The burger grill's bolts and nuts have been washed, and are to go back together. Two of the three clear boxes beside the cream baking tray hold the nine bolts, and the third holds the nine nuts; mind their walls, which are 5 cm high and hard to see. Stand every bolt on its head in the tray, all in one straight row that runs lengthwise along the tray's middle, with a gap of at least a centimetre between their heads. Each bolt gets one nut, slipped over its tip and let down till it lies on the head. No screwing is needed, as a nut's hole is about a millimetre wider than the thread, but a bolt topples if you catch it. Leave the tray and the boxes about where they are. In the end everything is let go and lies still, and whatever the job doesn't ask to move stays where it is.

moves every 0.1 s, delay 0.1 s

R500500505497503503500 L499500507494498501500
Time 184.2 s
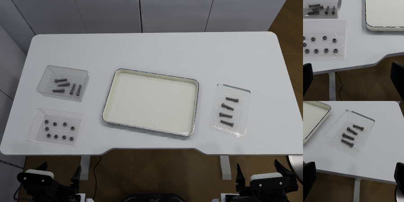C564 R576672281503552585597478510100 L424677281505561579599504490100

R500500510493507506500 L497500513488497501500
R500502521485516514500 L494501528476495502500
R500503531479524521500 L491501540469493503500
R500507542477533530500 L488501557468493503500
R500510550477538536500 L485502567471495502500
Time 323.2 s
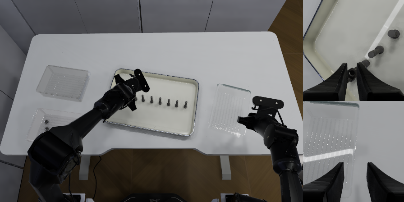C564 R589689323512582556598497482029 L469699361494585552546549426012

hold
L500500500500492495490
L499500501501484491490
L498499502501471483490
L498500502501462477490
L497500502502456474490
L497500502502454473490
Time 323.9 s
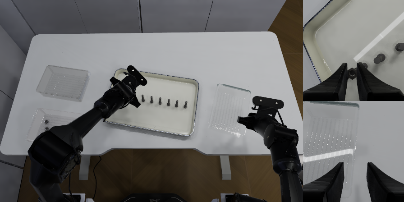C564 R589689323512582556598497482029 L468699361493586551575538446012

L498500501502454473490
L498501501502455472490
L499501500501462477490
L499501500501469481490
L500502500500482489490
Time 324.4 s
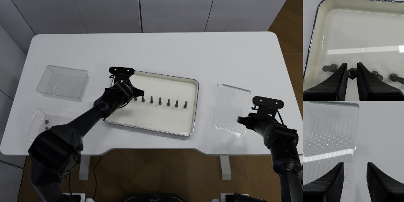C564 R589689323512582556598497482029 L467700360493587548600507502012

L500503500500491495490
L500505500499497499490
L500507500
L500508501498498500490
L501509501
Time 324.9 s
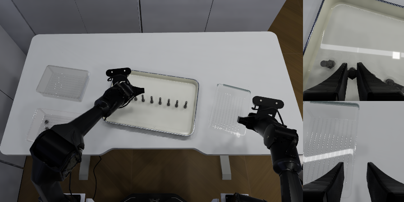C564 R589689323512582556598497482029 L467702359493588547599501514012

L501509501498498500490
L500509500498499501490
L500508500498499501490
L500508500498499501490
L500509500498499500490
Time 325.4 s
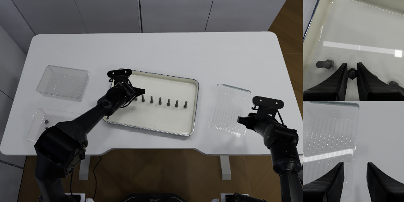C564 R589689323512582556598497482029 L467706360491589544599503515012

L500509500498499500490
L500507500
L501506500498499500490
L501506501
L500504500
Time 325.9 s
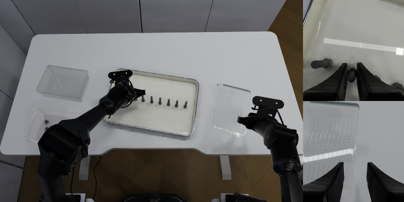C564 R589689323512582556598497482029 L467709360490591541599503516012

L500502500
L500500500500500501514
L500500500500500501507
hold
hold
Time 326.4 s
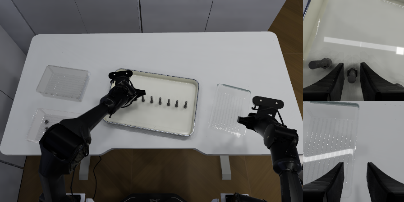C564 R589689323512582556598497482029 L467709360490591540598504517020

hold
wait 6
L498493499501500499500
L498486497502500498500
L498471497506501497500
L499459497508501495500
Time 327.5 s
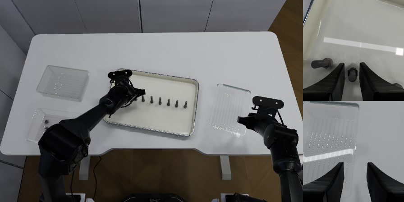C564 R589689323512582556598497482029 L467707359490590542598503517019

L492460496508498495500
L485465494507496496500
L467479486504488496505
L452490480501481496505
L435497472499471495500
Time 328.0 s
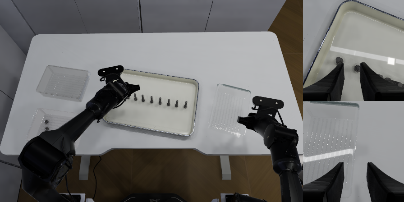C564 R589689323512582556598497482029 L462694356493587549597495524022

L424499467499465494500
L417499463500459493500
L415499461501457493500
L414501460502454494500
L415504460503453494500
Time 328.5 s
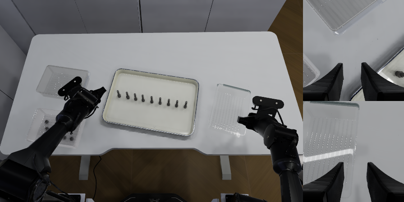C564 R589689323512582556598497482029 L431693343476588540570487570023

L416516459500451496500
L416527457496449497500
L425534461493454500500
L434538464491459501500
L453529475493470501500
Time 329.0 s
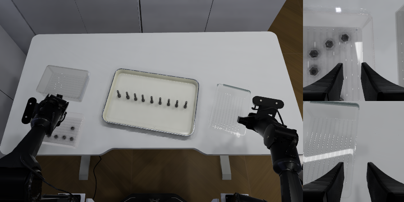C564 R589689323512582556598497482029 L400701329459590516509487599023

L468519484495479500500
L485510491497487498500
L496505496498491497500
L501503497499495497500
L502503496499496498500
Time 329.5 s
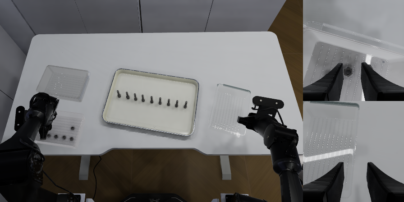C564 R589689323512582556598497482029 L390707325457590500485492599023

L501503496
L500502496
L500502497
L500502497
L500502497
L500502496
L501502496
L501502497
L501502497
L501502497
L501502497
L501502497
L501502497
L500502498
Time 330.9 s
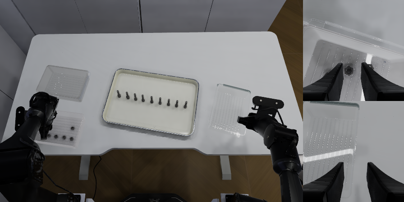C564 R589689323512582556598497482029 L391707325458591499483493598023

L500501498
L500501498
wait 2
L500503499
L500505498498500499500
L500511498496499498500
L500516498494498498500
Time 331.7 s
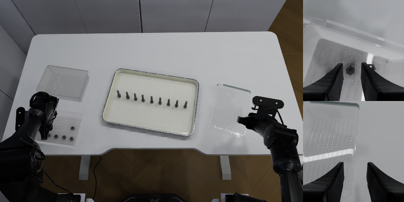C564 R589689323512582556598497482029 L391708324459591497481494598023

L500514499495498498500
L500509500496499499500
L500504501
hold
hold
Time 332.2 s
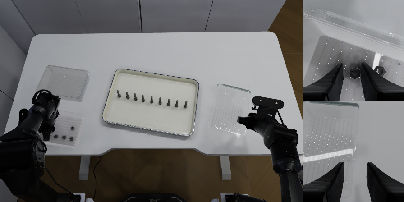C564 R589689323512582556598497482029 L391713323460591491479501598023

hold
L500499502
hold
hold
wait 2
L500500500500500500476
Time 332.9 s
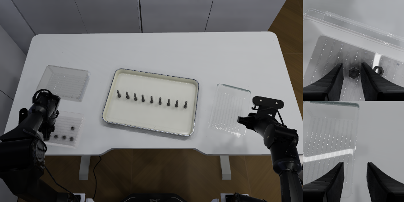C564 R589689323512582556598497482029 L391712324460591491479501598023

L500500500500500500476
L500500500500500500488
L500500500500500500488
L500500500500500500488
L506496502501504500490
L511491503503509499490
L521479506504521500490
L531469509505531500490
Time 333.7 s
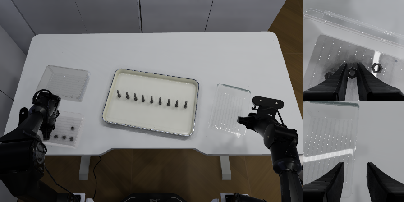C564 R589689323512582556598497482029 L392711324460591493484500599012

L545464515504546502490
L554463518502556503490
L562468521500563506490
L565473523498565508490
L566482522495565510490
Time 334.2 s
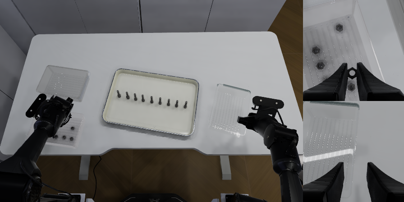C564 R589689323512582556598497482029 L410697329463590522550500587012

L566488521494564512490
L567488522495562513490
L568486522497561514490
L568490522498560515490
L569494521498559516490
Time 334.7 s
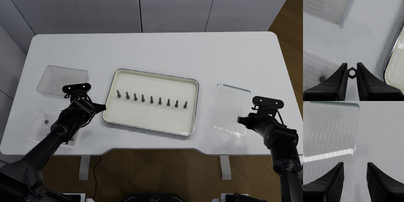C564 R589689323512582556598497482029 L434691337476588540597520516012

L569499521498558517490
L569502520498557518490
L569506520499555518490
L569508519500554519490
L568507515502549516490
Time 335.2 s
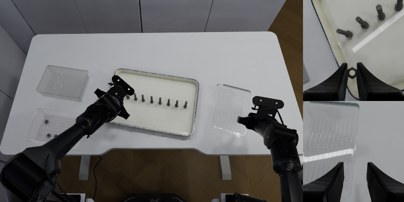C564 R589689323512582556598497482029 L460693346489587548570541442012

L567504512503545512490
L548501510503532508490
L530499509503521505490
L508499507501507502490
L495499507499499501490
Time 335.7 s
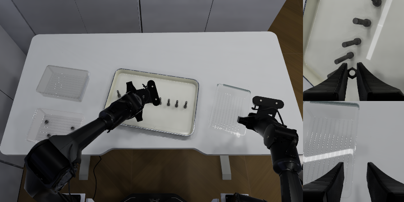C564 R589689323512582556598497482029 L480696351499586551527549417012

L494498505
L495498503
L499498502
L501498502
L502497502
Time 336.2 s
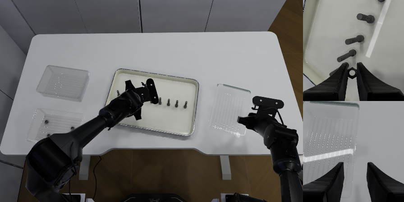C564 R589689323512582556598497482029 L478696352497587549528548417012

L502497502
L501498502
L501498502
L501498502
L501498502
L502498501
L502498501
L502498501
L502498502
L501498502
L501498501
L501498501
L502498501
L501498502
L501498501
L501498501
L502498501
L502498501
L502498501
L502498501
L502499504
L502501507
L503504514501498499490
L503507519500497499490
L503507518500497499490
L502505514
L501503508
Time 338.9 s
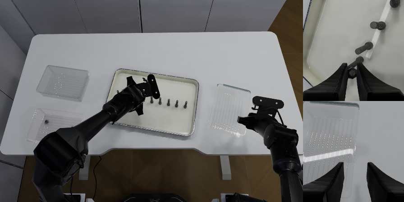C564 R589689323512582556598497482029 L479698357497587549530548418012

L500501504
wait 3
L498500501500499500490
L497501502499498500490
L496501502
L495502502498497500490
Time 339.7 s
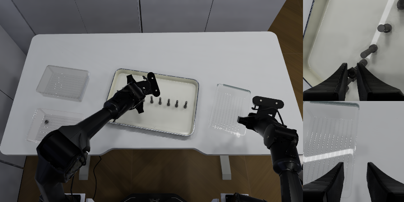C564 R589689323512582556598497482029 L479698359496587549532548418012

L495501501499497500490
L496501500
L498501500
L498501499
L498501499
L498501499
L498501499
L498501499
hold
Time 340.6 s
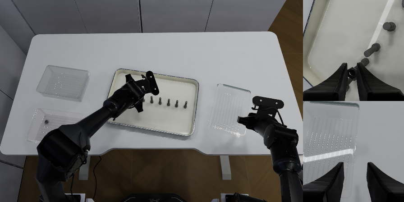C564 R589689323512582556598497482029 L478699360496587548534547418012

hold
hold
hold
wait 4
L500499501500492495490
L500499501500483491490
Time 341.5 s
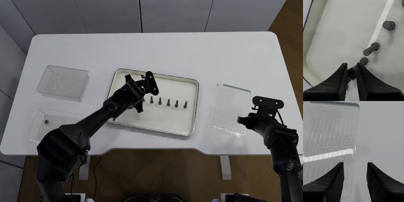C564 R589689323512582556598497482029 L478699360495588548536546419012

L499499502500468483490
L499499503501458477490
L499499504501451473490
L500499504501449471490
L501500503501448471490
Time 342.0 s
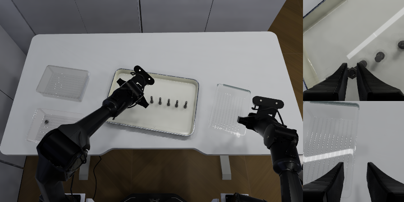C564 R589689323512582556598497482029 L475699359493589546580532449012

L502500502501448472490
L502500501501457477490
L502500501501465481490
L503501501501480488490
L503502501500490494490
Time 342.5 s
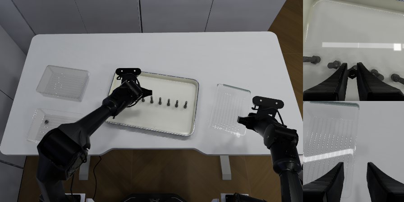C564 R589689323512582556598497482029 L474701357493590543600503508012

L504504502499497498490
L504507502
L503508502498499500490
L503508502
L503508502
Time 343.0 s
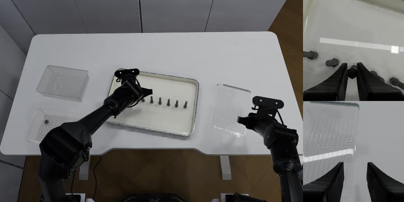C564 R589689323512582556598497482029 L475703357493591541599502514012

L503508502498500500490
L504508502
L504508503498500500490
L503508502
L503508502498500500490
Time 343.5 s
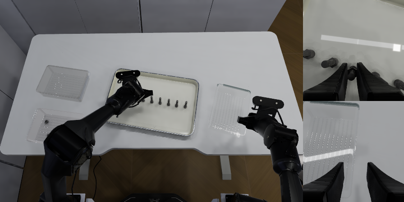C564 R589689323512582556598497482029 L475707357491592539599503515012

L503506502
L503506502499500500490
L503505502499500500490
L503503502
L503501502
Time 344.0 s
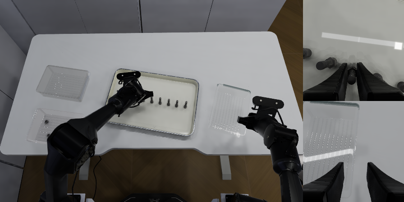C564 R589689323512582556598497482029 L475710357490593537599504516012

L503499502500500500514
L503499502500500500507
L502499501
L502500501
L502500501
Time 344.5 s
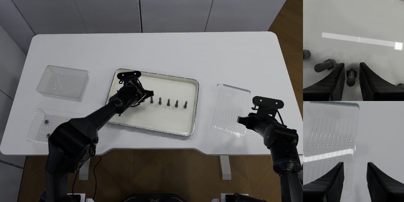C564 R589689323512582556598497482029 L475710358490593537599504516019

L502500501
L502500500
L502500500
L502500500
L502500500
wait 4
L500493499501501499500
L499486498502501498500
L498470498506501497500
L497458498508501495500
L491457498509500496500
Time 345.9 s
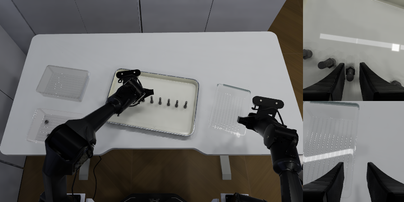C564 R589689323512582556598497482029 L476705357493592539599501516019

L486461499510500497500
L469475495508495499507
L455486492507492501507
L438491487506487501500
L427491483507484501500
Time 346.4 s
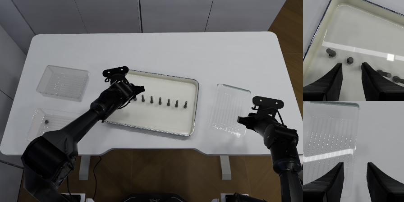C564 R589689323512582556598497482029 L466694354493588547597496523025

L422490481509481501500
L421490481510480500500
L421490481511479500500
L421490480511479500500
L422492479511478500500
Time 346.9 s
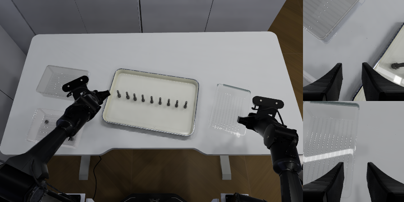C564 R589689323512582556598497482029 L434691345478583551587493550025

L422495479511477500500
L422508479506475500500
L423519478502475501500
L433529480498478500500
L443536482496482500500
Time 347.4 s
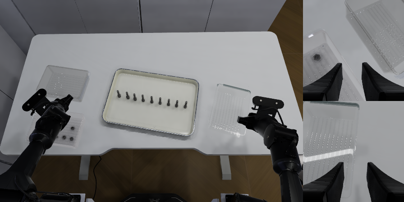C564 R589689323512582556598497482029 L402693335459579546562488577025

L460530487496488500500
L472521490496492501500
L483507496498495502500
L489498501500497502500
L494497501501496500500
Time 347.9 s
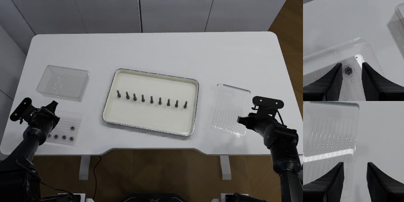C564 R589689323512582556598497482029 L389702331452581534548491587025

L496498500501494498500
L497501498500495498500
L498502497499497498500
L498502498
L498501498
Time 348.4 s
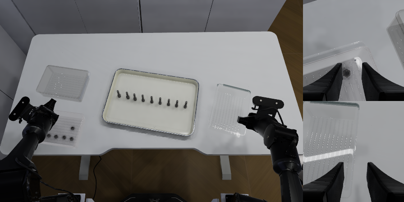C564 R589689323512582556598497482029 L388701332452581534544489589025

L498501498
L498501498
L498501498
L498501498
L498501499
L498501499
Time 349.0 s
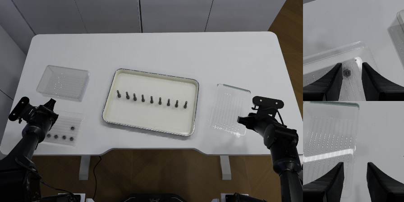C564 R589689323512582556598497482029 L388701332453582533544489589025

hold
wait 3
L500503500
L500506500498499500500
L500514499496498499500
L500520499493498498500
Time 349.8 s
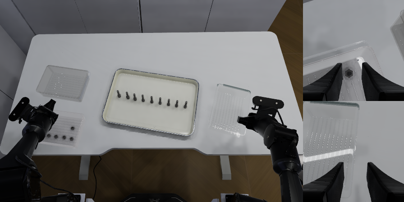C564 R589689323512582556598497482029 L388703331452582531543491590025

L501523499493497497500
L501525499492497497500
L501520499494497498500
L501513499496498499500
L501506500
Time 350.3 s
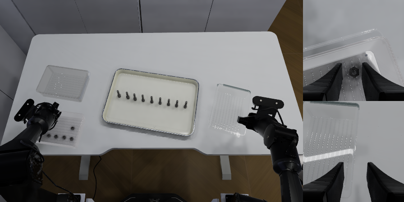C564 R589689323512582556598497482029 L387711331454586520540500592025

L501502501
hold
L502500501
L502500501
hold
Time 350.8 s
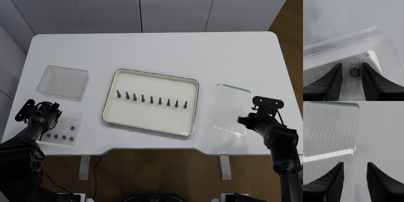C564 R589689323512582556598497482029 L387712331454587519540501592025

L501500500500500500474
L501499500500500500474
L501499500500500500488
L501500500500500500489
L501500501500500500489
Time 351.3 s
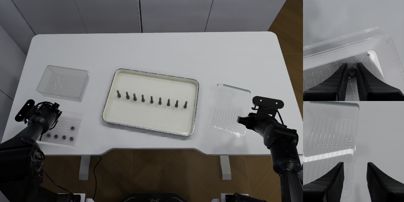C564 R589689323512582556598497482029 L387712331454587519539501592012

L501493499502500500490
L502487497504500500490
L510472499508506502490
L519461501510512503490
L536460504507524506490
L549462507503535508490
L567470511498547512490
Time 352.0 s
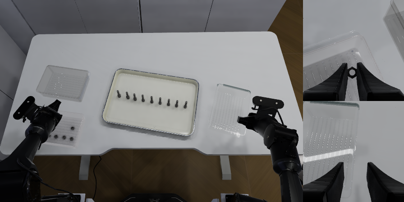C564 R589689323512582556598497482029 L394700332455582535554493584012

L579476514494555515490
L587484514492559517490
L588488512491559519490
L588488513493558520490
L589488513495557521490
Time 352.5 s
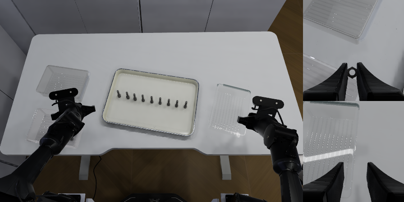C564 R589689323512582556598497482029 L425691338475579556597515521012

L589496513495555522490
L589502512495554523490
L589509512496552523490
L588513512497550523490
L579513510499544520490
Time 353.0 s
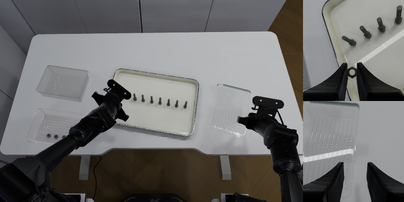C564 R589689323512582556598497482029 L461691346497579561574543448012

L569511509500538517490
L551507504501528512490
L539504501502520508490
L522501499501511503490
L511499499500504501490
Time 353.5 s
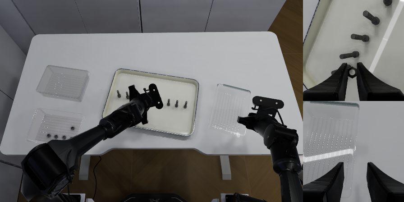C564 R589689323512582556598497482029 L485695349507580559534554423012

L501498503499499499490
L495498506499496498490
L495498505499497498490
L497498503
L499498502
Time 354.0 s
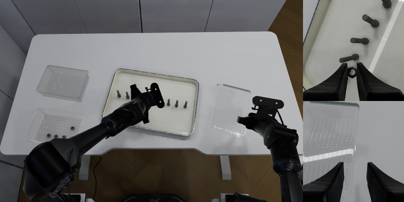C564 R589689323512582556598497482029 L486695350507581558535553422012

L501498501
L501498501
L501498501
L500498501
L501498501
L500498501
L500498501
L501498501
L501498501
L501498501
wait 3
L501500504
L501502507500499500490
L502505513500498500490
L503508517500497500490
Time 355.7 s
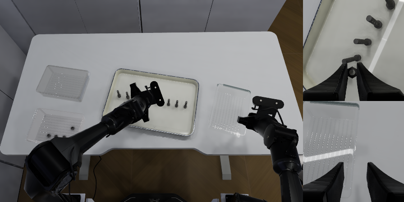C564 R589689323512582556598497482029 L486695352507581558536552423012

L502508515499497500490
L501507512499497500490
L500504507
L500502503
hold
